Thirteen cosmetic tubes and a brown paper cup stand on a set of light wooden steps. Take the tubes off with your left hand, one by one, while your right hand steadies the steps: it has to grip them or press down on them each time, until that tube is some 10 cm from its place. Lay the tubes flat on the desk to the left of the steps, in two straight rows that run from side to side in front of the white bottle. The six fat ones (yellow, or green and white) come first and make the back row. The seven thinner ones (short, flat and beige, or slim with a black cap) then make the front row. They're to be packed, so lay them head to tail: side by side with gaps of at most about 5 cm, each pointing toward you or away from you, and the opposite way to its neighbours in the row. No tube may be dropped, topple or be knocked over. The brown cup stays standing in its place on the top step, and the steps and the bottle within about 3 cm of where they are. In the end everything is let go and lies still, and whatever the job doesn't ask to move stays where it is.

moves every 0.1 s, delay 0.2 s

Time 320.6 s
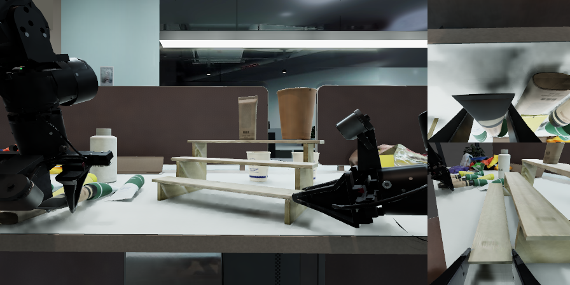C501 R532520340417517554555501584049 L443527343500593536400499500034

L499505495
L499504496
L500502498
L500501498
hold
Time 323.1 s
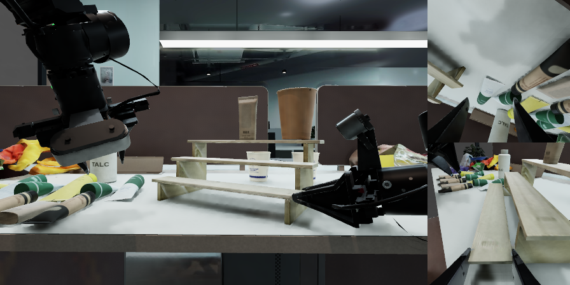C501 R532520340417517554555501584049 L458510348507586550414530460049

L516487512505483484500
L517487512505483484500
L517486512505483483500
L518485512504484482500
L517485513504484482500
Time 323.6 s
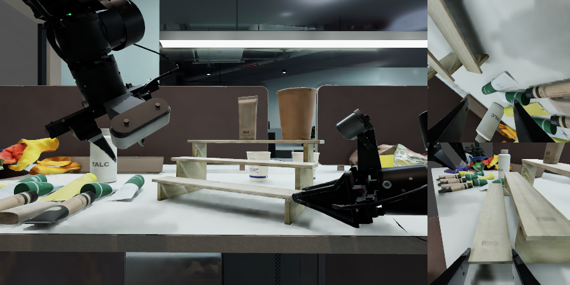C501 R532520340417517554555501584049 L465505352511581558433549445049

L518485512504485482500
L517485512503485481500
L517485512503485481500
L518485512503486480500
L518485512503486480500
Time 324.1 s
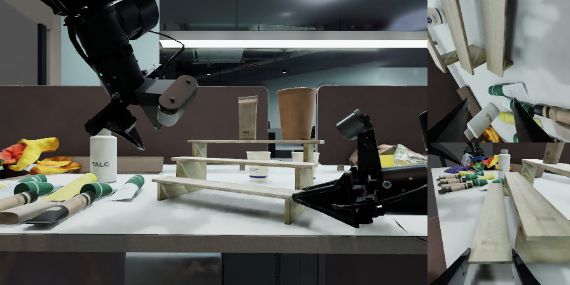C501 R532520340417517554555501584049 L474499357519574565465567434049

L518484512502487479500
L518484512502487479500
L518483512501488479500
L519483511501488479500
L518484511501489478500
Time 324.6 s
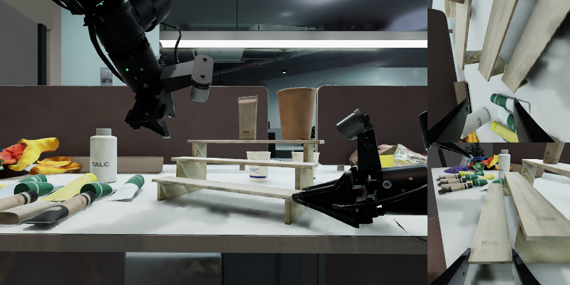C501 R532520340417517554555501584049 L481493361525566571499573432049

L518484511500489478500
L518484512500490477500
L520483511500490477500
L520484510499491477500
L519484510499491477500
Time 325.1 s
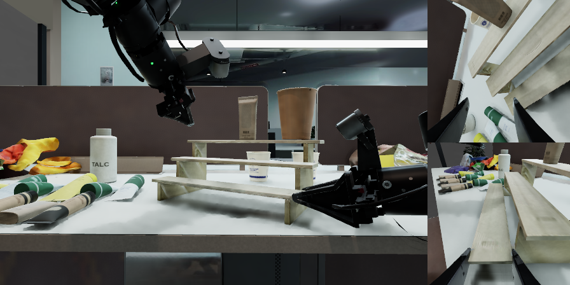C501 R532520340417517554555501584049 L489488365532558575532568434049

L518485509498492477500
L519485509498492477500
L520485509498493476500
L520486508498493476500
L520487508497494476500
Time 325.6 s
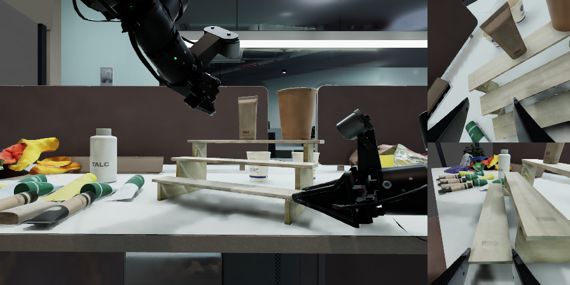C501 R532520340417517554555501584049 L497484368540550577560550437049

L520487507497494476500
L519489506497495478500
L517490505497496480500
L514491504498497483500
L511492503499497486500
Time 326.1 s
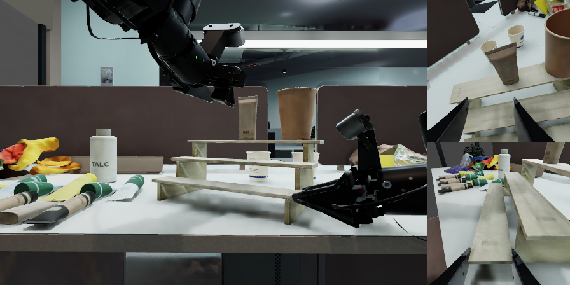C501 R532520340417517554555501584049 L506482370547541578577523441049

L511493502499498488500
L510495502499498489500
L510496502499498490500
L510495502499498489500
L506495502500499492500
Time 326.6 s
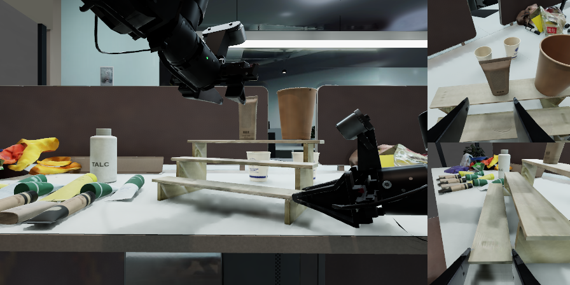C501 R532520340417517554555501584049 L510481371551536578582507443049

L503494502501499495500
L501495502
L501496502
L501496502
L501496501
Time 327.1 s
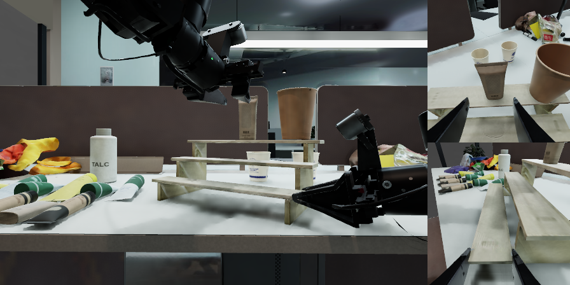C501 R532520340417517554555501584049 L512481371552534578583501444049

L500496501
L500498501
hold
hold
hold
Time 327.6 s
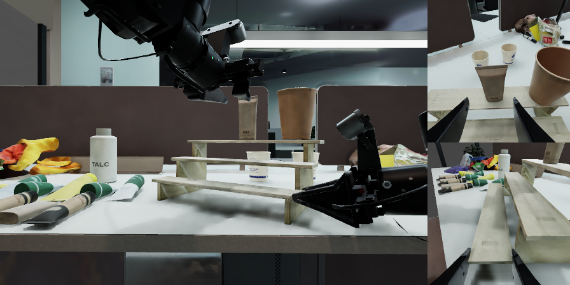C501 R532520340417517554555501584049 L512480371553532579583500444049

hold
L505503507
L509505514501499500500
L510507518
L509505518502499499500
L506502513
L505501510
L505500510
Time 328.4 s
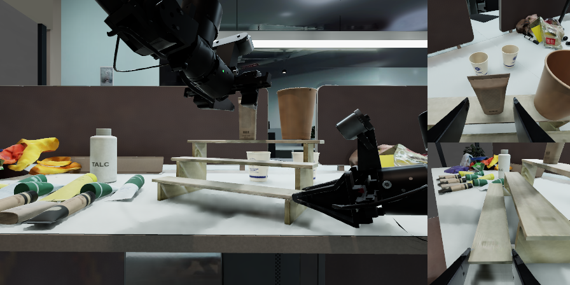C501 R532520340417517554555501584049 L516484378552531579583500445049

L505501510
L504501508501500499500
L502500505
L502498505
L503497506
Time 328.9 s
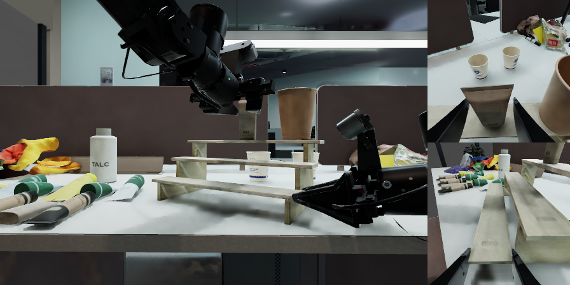C501 R532520340417517554555501584049 L519485381552530580584500445049

L504498507
L502500504501500500494
L500500501500500501494
L500498501500500501488
L499498500500500500488
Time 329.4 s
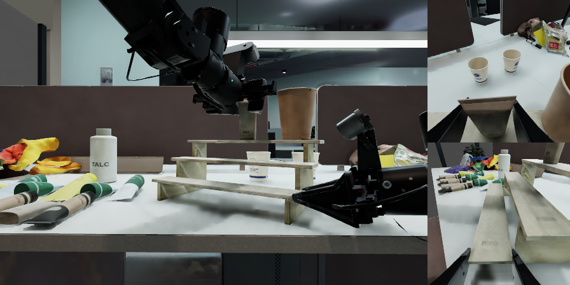C501 R532520340417517554555501584049 L520485384552529580584500446046

L500499500500500500488
L500499500500500500488
L499498500500500500488
L499499500500500500488
L500499500500500500494
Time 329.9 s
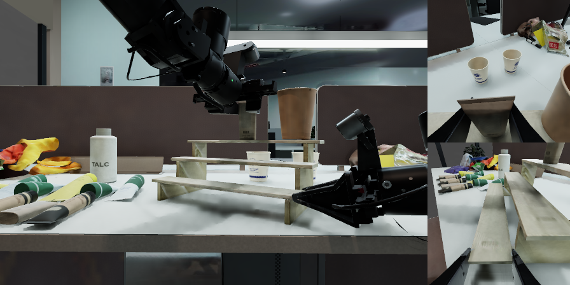C501 R532520340417517554555501584049 L520485384552529580584500446038

L496491495500500501494
L492484490499500501494
L483482483494497504504
L477485479489495507500
L473500479484493510500
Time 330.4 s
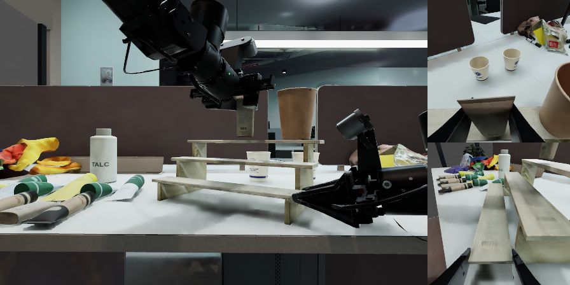C501 R532520340417517554555501584049 L518482381552531580584500446037

L471511482482492510500
L471518484481491510500
L470520485481491510500
L470520486481491509500
L469521485481491509500
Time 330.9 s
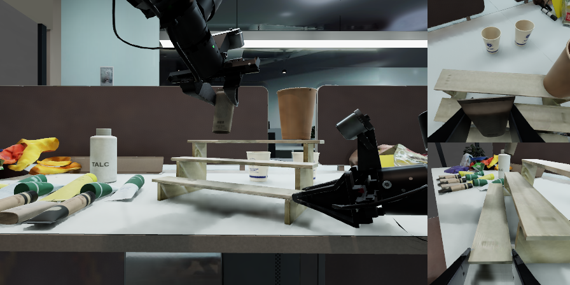C501 R532520340417517554555501584049 L506483372537558573589500455037

L470522485480491508500
L470525485480491508500
L471527485479492508500
L472527484479492507500
L472526483479492506500
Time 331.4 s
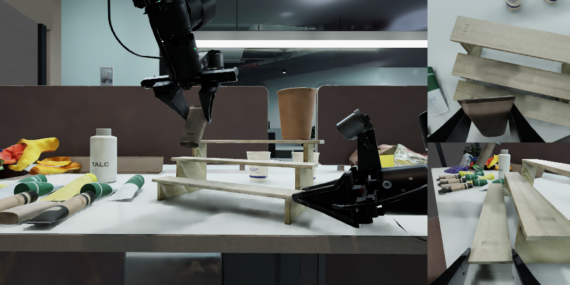C501 R532520340417517554555501584049 L493493366519581555595500467037

L472525482478492506500
L472525482478492506500
L471525482478492505500
L471524481478492505500
L472523481477492504500
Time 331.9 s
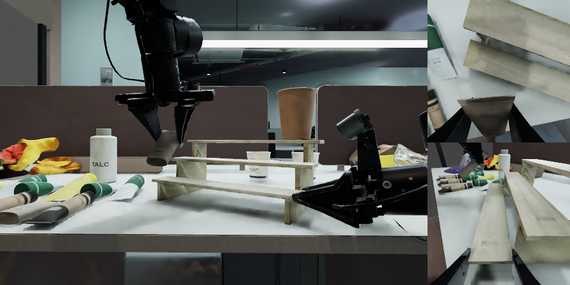C501 R532520340417517554555501584049 L480504360506596528598499480037

L473523480477493503500
L472523480477493503500
L473524480478493503500
L476522482481494502500
L483515485486496501500
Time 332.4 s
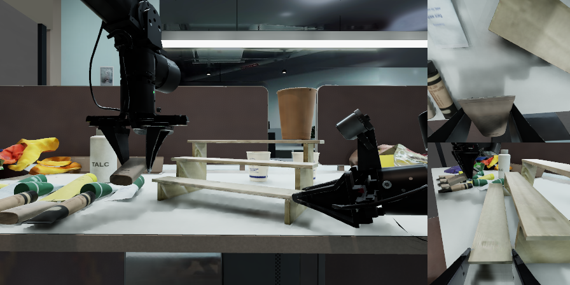C501 R532520340417517554555501584049 L467515354500600496600499493037

L488513489491498501500
L491514490493500501500
L491515491494500501500
L492512493495500500500
L494509494495500500500
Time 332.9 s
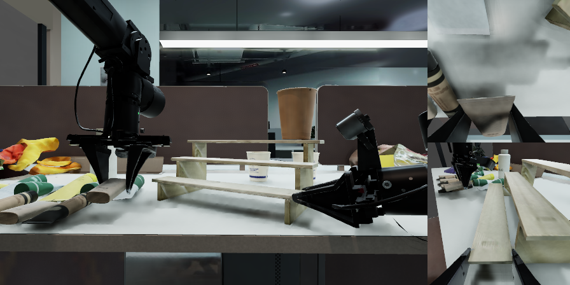C501 R532520340417517554555501584049 L460522351499598482600500499037

L496508494496500500500
L496508493496500500500
L496508494497500501500
L495508494497500501500
L496507494497501501500
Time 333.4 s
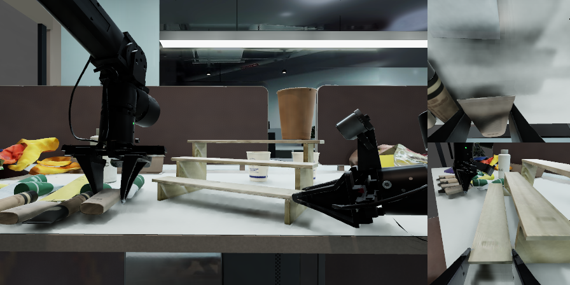C501 R532520340417517554555501584049 L458526351500598480600500500037

L496505494497501501500
L497503494497500501500
L497502494497500501500
L497501494497500501500
L497501493497500501500
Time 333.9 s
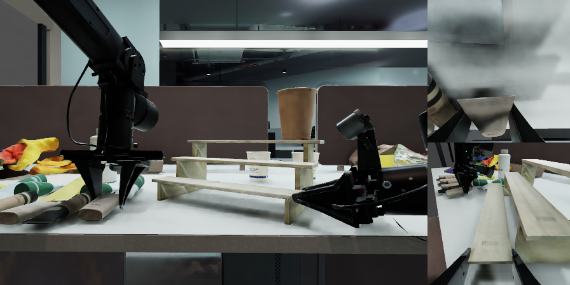C501 R532520340417517554555501584049 L458528351500598480600500499037

L498501493497500501500
L498500494
L499500497
L499500498
hold
hold
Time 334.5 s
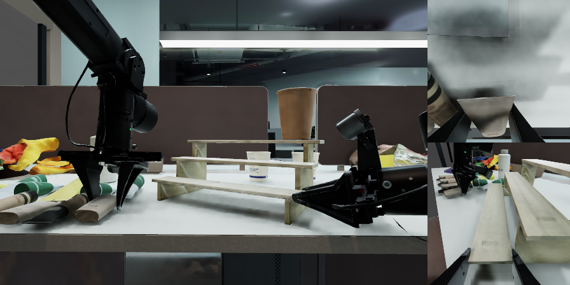C501 R532520340417517554555501584049 L457528349500597478600500499037

hold
R500500500500500500522 L500500500499500500514
R500500500500500500522 L500500500500500500511
R500500500500500500514 L500500500500500500506
hold
R507498495 L501490501
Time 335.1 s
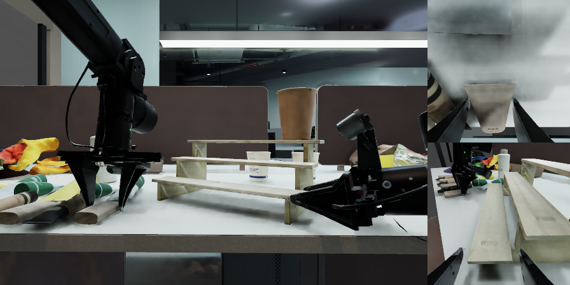C501 R532520340418517554555501583069 L457528349499597477600501500048

R515497490 L501481501
R519492486 L500471499501500500500
R520488484 L500464497502501500500
R517481485 L501462494506501500500
R513477487 L501463492510500500500
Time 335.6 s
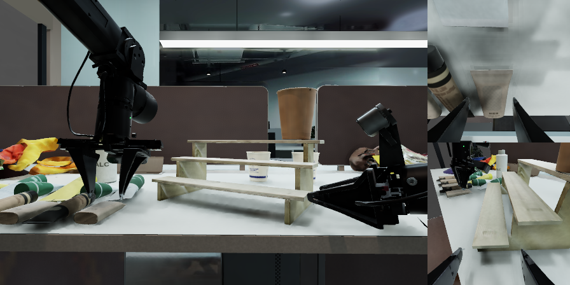C501 R538518337418517555557503582070 L457521349500597477600500499048

R508483490 L500470493510500500500
R503493492 L499479496509500500500
R501497494 L499486497507499500500
R501496495 L500488498506499500500
R501496496 L501490499505500500500
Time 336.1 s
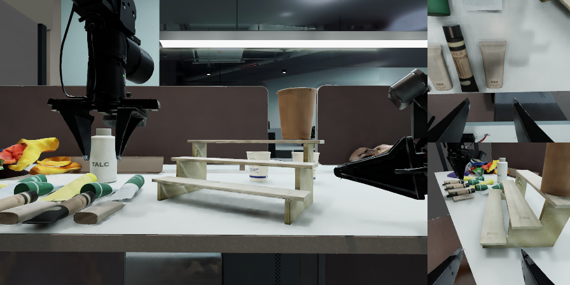C501 R544509333418516555556502583070 L457507346500599490600499498048

R500498497 L501492500504500501500
R499500498 L501492500504500501500
R498500498 L500492499504499500500
R498499498 L500491499504499500500
R499499499 L500493501504499500500
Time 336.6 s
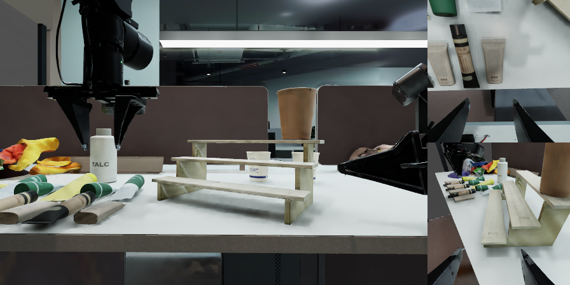C501 R544509332418517555556503583070 L457503344500600495600500498048

L500497501
hold
L500499502
L501499502
L501498502
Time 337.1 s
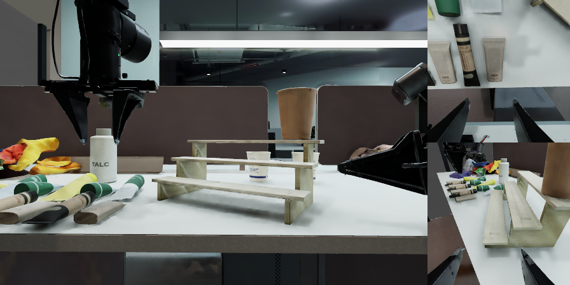C501 R544508332417517554555502584070 L457501344501600498600499499048

L500498501
L500499501
hold
hold
hold
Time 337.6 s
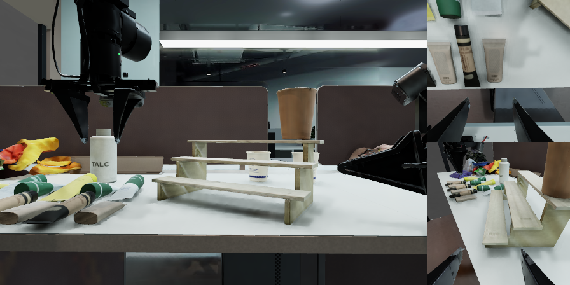C501 R544508332417517554555502584070 L457501344500600499600500499048

hold
hold
hold
hold
hold
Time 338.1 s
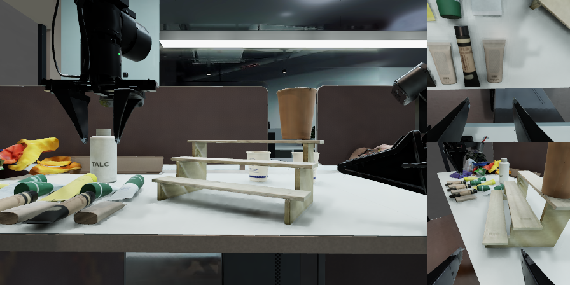C501 R544508332417517554555502584070 L457501344500600499600500499048

hold
hold
hold
hold
hold
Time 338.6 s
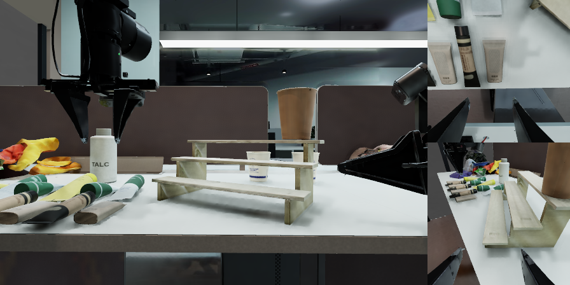C501 R544508332417517554555502584070 L457501344500600499600500499048

done
